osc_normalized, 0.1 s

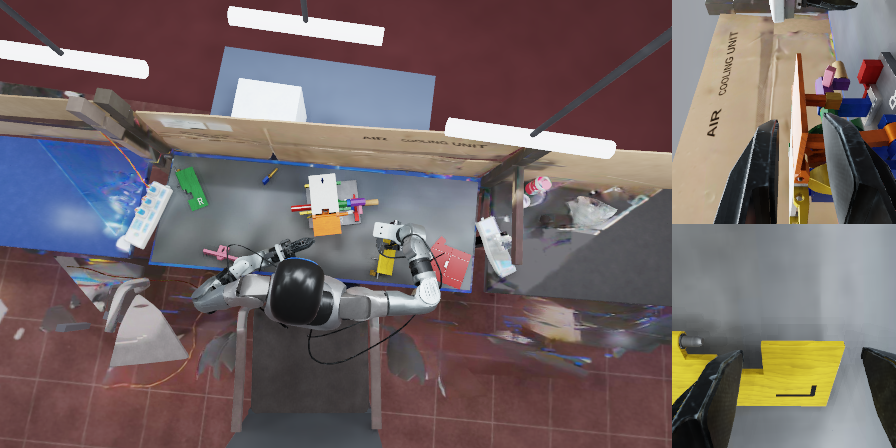R 226 -223 38, 1 33 -94, 100 -3 0, 59. L 164 21 125, 50 -86 0, 0 0 -100, 20. Camera 55 -72 1270, 15 2 -99, 15 -99 0

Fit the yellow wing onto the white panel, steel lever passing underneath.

[0.000, 0.000, 0.000, 0.000, 0.000, 0.000, 0.57, 0.000, 0.000, 0.000, 0.000, 0.000, 0.000, 0.50]
